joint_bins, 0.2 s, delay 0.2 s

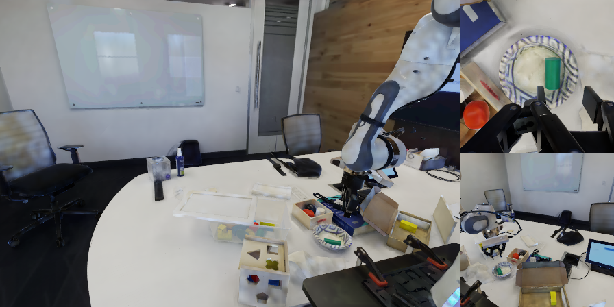R joints -6 17 0 -154 -2 171 -63, 399 -37 174, 0 0 -100, -84 54 0, 44. Camera -164 604 670, 90 -28 -35, -29 -96 2

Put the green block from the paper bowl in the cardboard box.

128 128 128 129 129 127 128 125
